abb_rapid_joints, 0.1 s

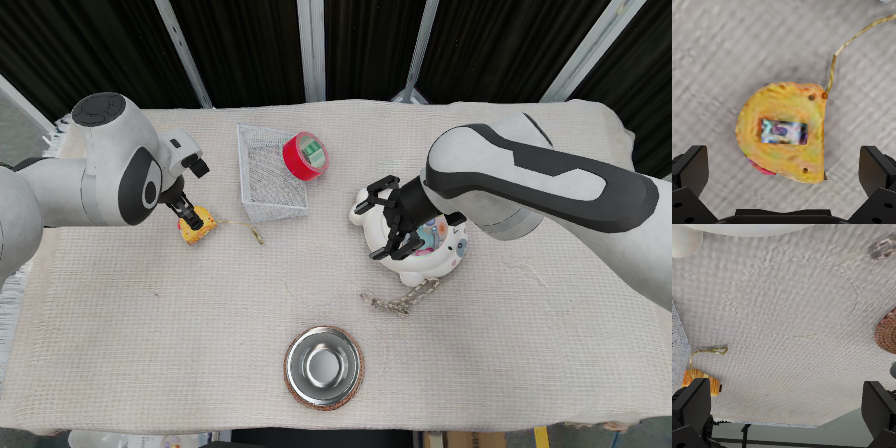R joints -44 35 57 -122 21 131 18, 498 -21 143, -27 67 -70, -93 -37 0, 85. L joints 24 20 -13 -128 8 146 3, 537 353 82, -1 0 -100, -68 -74 1, 85. Camera 224 6 850, 38 4 -93, 9 -100 -1
T_ROB_R: MoveAbsJ [-44.0,35.3,56.5,-122.4,21.2,130.7,17.6], vmax, fine, tool0;
T_ROB_R: g_MoveTo 84.7;
T_ROB_L: MoveAbsJ [24.4,20.2,-13.3,-127.5,8.2,146.5,2.7], vmax, fine, tool0;
T_ROB_L: g_MoveTo 84.6;

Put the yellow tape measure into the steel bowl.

T_ROB_R: g_MoveTo 84.5;
T_ROB_L: MoveAbsJ [23.8,22.3,-12.6,-127.4,9.4,148.8,1.7], vmax, fine, tool0;
T_ROB_L: g_MoveTo 85.0;
